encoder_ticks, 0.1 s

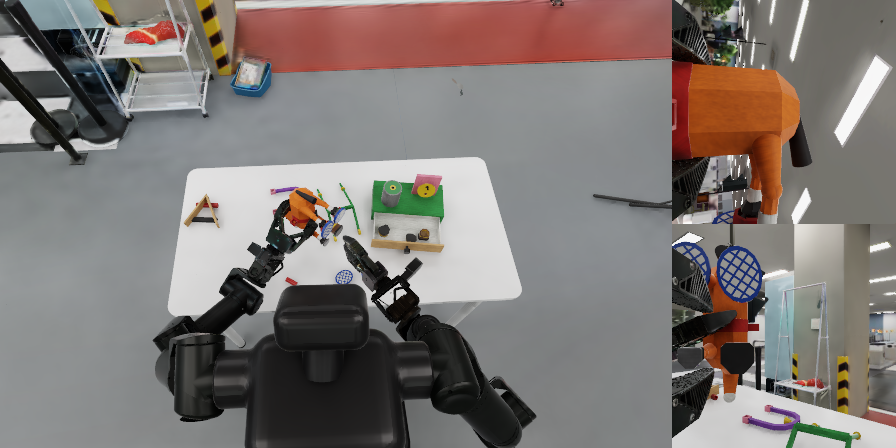R joints 23 -35 18 -128 -109 2 0, 407 -58 229, 81 59 -3, -1 -2 -100, 53. L joints -21 32 -54 -79 36 -48 -2, 523 49 265, 71 -58 40, -63 -77 0, 72. Camera -96 -15 1280, 47 -2 -88, -3 -100 0
2308,1651,2253,587,806,2072,2049,53,1807,2416,1429,1153,2453,1502,2026,72

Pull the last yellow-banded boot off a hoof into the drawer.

2296,1644,2251,613,795,2085,2065,52,1807,2416,1429,1153,2453,1502,2026,31
